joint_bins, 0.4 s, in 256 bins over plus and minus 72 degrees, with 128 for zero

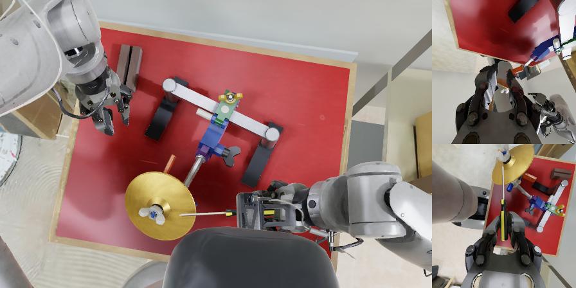R joints -35 -37 41 -134 -4 -27 73, 236 -29 266, -11 66 -74, 99 16 -1, 16. L joints -41 -59 65 -82 -80 32 -68, 373 236 209, -39 -26 -88, 46 -89 6, 17. Camera 179 26 1255, 16 2 -99, 13 -99 0

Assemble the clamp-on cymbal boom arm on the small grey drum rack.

122 129 126 138 118 112 122 0 128 128 128 128 128 128 128 35
